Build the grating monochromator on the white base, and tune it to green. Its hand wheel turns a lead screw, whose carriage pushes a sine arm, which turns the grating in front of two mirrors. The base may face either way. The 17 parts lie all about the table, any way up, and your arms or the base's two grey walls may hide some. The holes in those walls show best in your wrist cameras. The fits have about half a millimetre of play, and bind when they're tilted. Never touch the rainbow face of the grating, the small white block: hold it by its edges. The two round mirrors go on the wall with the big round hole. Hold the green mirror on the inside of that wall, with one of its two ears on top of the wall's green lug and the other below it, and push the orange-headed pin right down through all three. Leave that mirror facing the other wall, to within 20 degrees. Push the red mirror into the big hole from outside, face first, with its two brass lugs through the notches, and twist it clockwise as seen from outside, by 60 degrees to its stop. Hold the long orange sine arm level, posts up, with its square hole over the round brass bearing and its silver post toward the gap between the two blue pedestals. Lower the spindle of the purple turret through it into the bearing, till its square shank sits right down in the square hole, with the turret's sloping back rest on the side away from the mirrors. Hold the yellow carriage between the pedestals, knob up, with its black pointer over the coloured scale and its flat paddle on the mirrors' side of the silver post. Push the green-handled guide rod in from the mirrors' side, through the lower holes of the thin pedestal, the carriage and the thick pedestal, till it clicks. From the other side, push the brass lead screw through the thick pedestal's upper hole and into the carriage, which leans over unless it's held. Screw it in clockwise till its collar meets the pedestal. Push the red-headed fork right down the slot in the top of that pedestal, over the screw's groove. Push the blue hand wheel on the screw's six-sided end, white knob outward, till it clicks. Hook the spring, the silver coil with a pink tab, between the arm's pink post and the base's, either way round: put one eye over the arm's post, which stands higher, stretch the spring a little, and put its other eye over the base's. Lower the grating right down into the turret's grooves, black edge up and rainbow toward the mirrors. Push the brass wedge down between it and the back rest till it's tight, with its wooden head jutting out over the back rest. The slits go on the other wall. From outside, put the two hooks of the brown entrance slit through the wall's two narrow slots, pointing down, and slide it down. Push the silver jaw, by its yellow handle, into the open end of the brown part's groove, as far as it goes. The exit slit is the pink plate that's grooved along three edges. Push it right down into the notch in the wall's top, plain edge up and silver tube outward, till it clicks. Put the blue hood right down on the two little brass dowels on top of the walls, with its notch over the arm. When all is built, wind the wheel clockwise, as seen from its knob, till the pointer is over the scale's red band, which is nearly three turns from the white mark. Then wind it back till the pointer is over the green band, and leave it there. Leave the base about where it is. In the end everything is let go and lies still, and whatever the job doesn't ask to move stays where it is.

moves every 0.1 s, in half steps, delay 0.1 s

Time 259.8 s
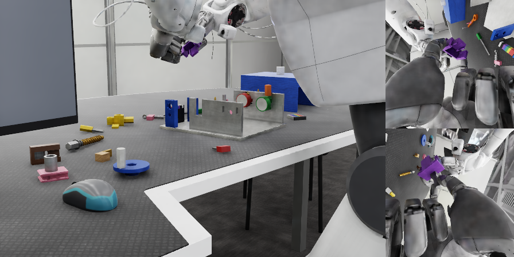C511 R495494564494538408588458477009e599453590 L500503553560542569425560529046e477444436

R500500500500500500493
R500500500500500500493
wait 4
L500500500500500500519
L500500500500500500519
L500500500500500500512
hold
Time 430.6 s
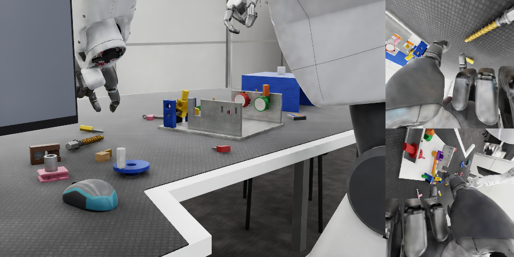C511 R534489600507575435572451451026e626427592 L447537509519595526411505546029e478433434

L414484422494482506500e504472504
L445484453497488503500e503482503
L477492483e501494501
L497500497
hold
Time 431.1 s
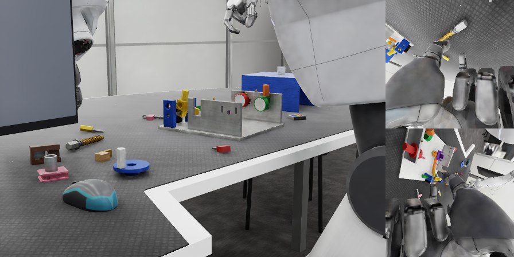C511 R534489600507575435572451451026e626427592 L432535495514596524407505535029e478428435

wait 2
L499512501e497510503
L499542501e491534508
L501564499e490552510
L504554496e493544507
L501524496e497520503
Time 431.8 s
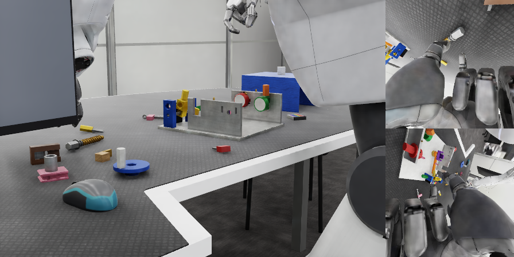C511 R534489600507575435572451451026e626427592 L432543495514596524407505535029e477434436

L500504500
hold
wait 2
L501490499500500506500
L504480496501500510500
L503488497501500507500
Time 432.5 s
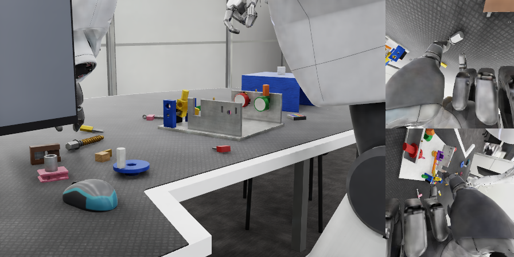C511 R534489600507575435572451451026e626427592 L433544495512596524407503536029e477436436

L501502499501500504500
L501508499503500503500
L504508499503498503500
L504508499
L503508497500500503500
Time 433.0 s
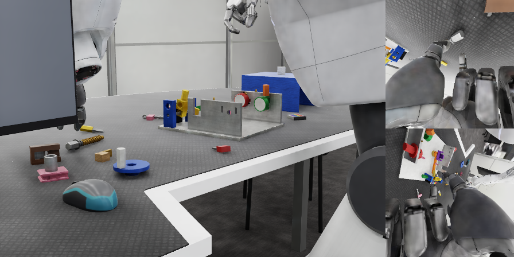C511 R534489600507575435572451451026e626427592 L434544495508596526406498535029e477435435

L501506499
L501504499
hold
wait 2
L500508503
L501514504500500503500
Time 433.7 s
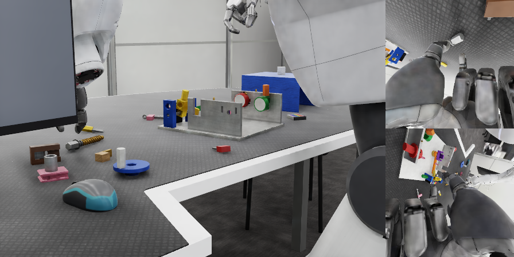C511 R534489600507575435572451451026e626427592 L434546495507596526406497535029e477436435

L501516504
L501512504
L501510504
L500510503
L500510503
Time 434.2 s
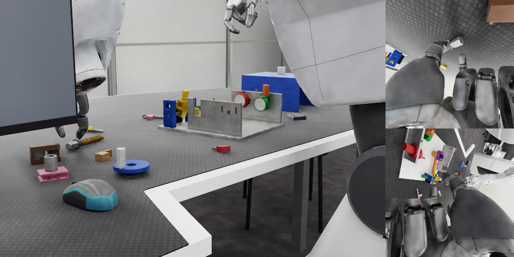C511 R534489600507575435572451451026e626427592 L434549495506596526406496535029e477438437

L501510504
L501510504
L501508501
L501506501
L501508504
